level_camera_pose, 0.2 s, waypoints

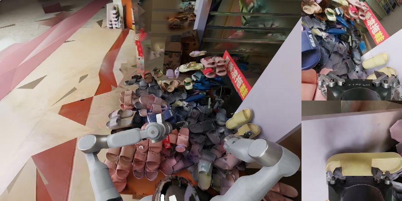R 719 920 548, 74 43 52, -48 88 -4, 78. L 235 804 564, 71 47 53, 68 -66 -32, 101. Camera 1263, 1 72 69, 100 -1 0
R680730387574543552452588496078 L559701391571547553568434468101

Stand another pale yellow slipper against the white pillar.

R680732387573543553452587496038 L559701391571547553568434467102
